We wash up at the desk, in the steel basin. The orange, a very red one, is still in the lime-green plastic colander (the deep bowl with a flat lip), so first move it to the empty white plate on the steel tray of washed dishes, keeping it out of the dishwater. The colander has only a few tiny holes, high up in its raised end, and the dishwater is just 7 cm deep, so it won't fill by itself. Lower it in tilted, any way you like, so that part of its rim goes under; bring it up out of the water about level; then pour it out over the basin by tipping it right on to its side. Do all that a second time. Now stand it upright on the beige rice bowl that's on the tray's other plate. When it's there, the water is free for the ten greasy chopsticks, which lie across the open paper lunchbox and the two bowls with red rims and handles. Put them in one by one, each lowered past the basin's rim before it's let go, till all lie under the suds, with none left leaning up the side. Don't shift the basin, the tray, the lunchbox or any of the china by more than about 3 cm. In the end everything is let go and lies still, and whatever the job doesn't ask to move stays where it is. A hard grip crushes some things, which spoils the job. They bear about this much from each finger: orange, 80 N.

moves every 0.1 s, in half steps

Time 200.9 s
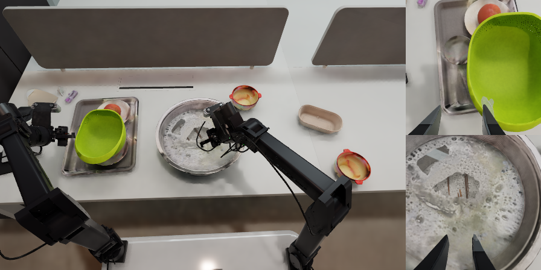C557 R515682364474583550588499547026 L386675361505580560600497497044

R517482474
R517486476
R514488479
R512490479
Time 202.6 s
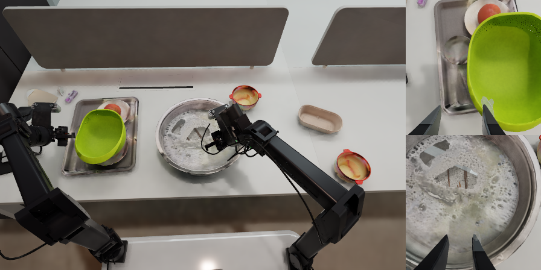C557 R518679359475583550588498548026 L386675361505580560600497497044

hold
hold
hold
hold
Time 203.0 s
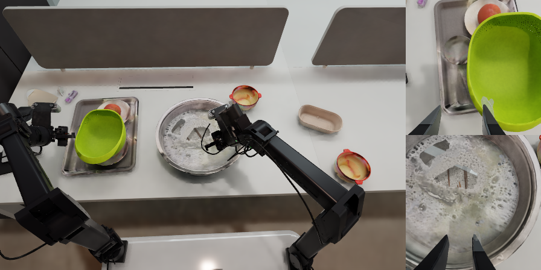C557 R518679359475583550588498548026 L386675361505580560600497497044

hold
hold
hold
hold
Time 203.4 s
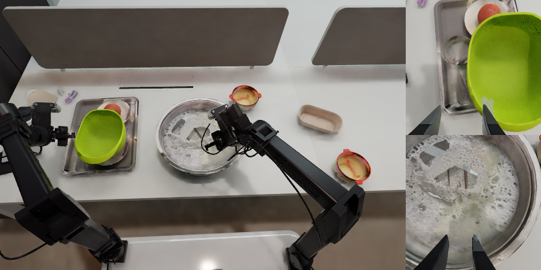C557 R518679359475583550588498548026 L386675361505580560600497497044

done
